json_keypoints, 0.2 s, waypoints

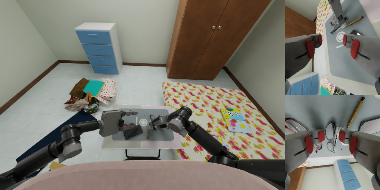R 427 -108 21, 24 26 -94, -19 96 22, 43. L 430 61 136, 44 -65 -62, -70 18 -69, 80. Base. Camera 78 2 829, 65 -1 -76, -1 -100 0
{"right": {"points": [398.5, -139.5, 133.5, 433.1, -138.6, 14.4, 421.4, -78.4, 28.0]}, "left": {"points": [376.8, 139.0, 210.7, 394.8, 70.6, 101.6, 464.9, 52.3, 170.4]}, "base": [0.0, 0.0, 0.000]}

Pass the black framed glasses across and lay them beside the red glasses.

{"right": {"points": [399.1, -138.7, 139.6, 436.2, -143.4, 19.2, 421.9, -69.4, 36.7]}, "left": {"points": [376.7, 139.0, 210.6, 394.5, 70.5, 101.3, 465.4, 52.2, 170.9]}}
